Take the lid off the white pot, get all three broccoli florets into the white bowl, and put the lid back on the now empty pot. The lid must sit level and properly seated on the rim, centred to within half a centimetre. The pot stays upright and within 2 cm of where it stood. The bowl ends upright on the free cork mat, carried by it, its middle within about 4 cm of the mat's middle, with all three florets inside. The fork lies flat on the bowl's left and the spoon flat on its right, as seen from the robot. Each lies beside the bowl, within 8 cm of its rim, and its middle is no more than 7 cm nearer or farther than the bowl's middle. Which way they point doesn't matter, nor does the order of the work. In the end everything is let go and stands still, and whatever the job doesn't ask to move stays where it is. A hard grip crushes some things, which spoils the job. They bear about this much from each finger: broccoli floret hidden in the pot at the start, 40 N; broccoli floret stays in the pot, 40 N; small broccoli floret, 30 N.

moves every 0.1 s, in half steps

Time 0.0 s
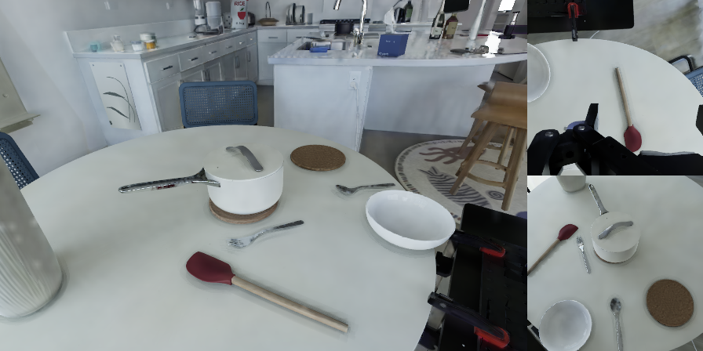C531 R547506325498597475438479424087e659448298

R493510506500498500460
R489522511503494499460
R474548526505486498460
R460572540510478497460
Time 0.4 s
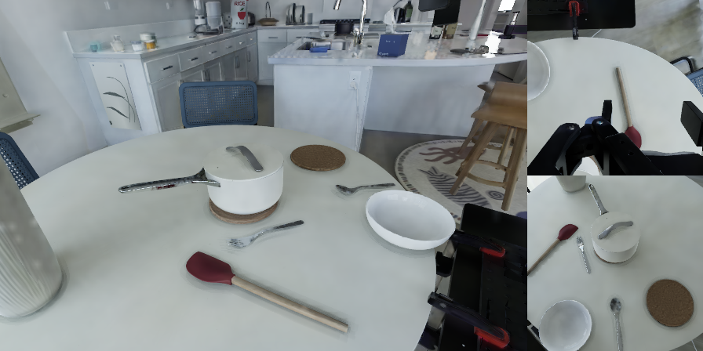C531 R545509326499597475440480423061e657447299

R446602556517464496460
R436622565522454494466
R429634571526444493475
R426636574528436494485
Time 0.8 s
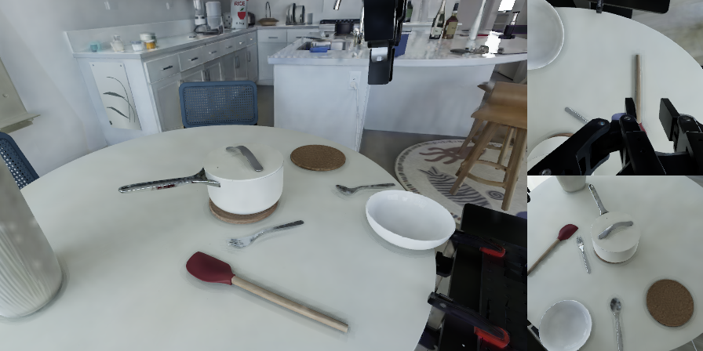C531 R536526336505599486458490410024e645443305

R424636573531432497494
R424632573532428500500
R426630572533426504500
R427628570532426506500
